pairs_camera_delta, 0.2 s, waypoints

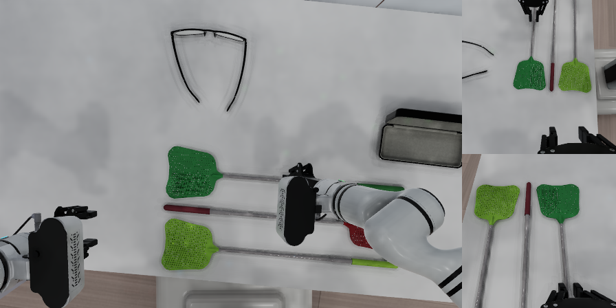R 111 57 824, -32 -7 95, 7 -100 -5, 17. L -228 119 679, 24 -5 97, 0 100 5, 39. Camera 860, -2 5 -100

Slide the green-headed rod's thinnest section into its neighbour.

R: position x=+25 y=+3 z=-35 rotation rx=+0.2 ry=+2.1 rz=-0.1 grip=+1 | L: grip=+1
